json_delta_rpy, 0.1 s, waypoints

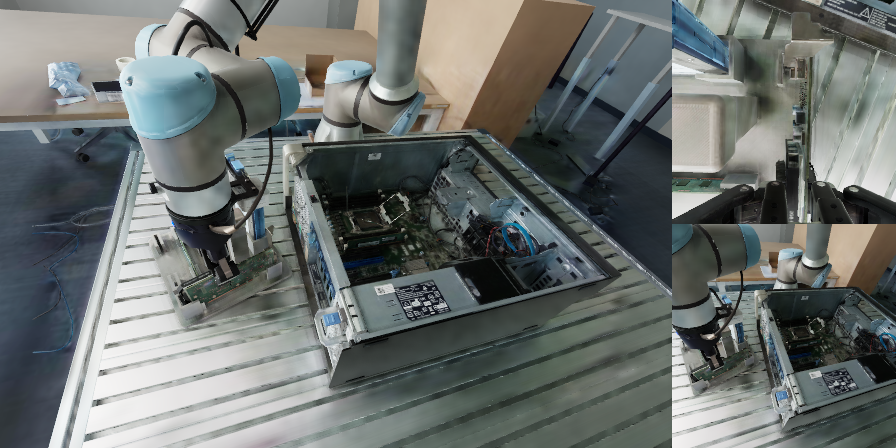R 453 -354 70, 0 0 -100, 94 35 0, 16. Camera 754 -300 504, -63 29 -72, 29 95 13

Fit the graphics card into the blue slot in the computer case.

{"arm": {"position": {"x": -0.9, "y": 0.8, "z": 21.1}, "rotation": {"roll": 0.4, "pitch": 0.3, "yaw": -0.4}, "grip": 0.00}}
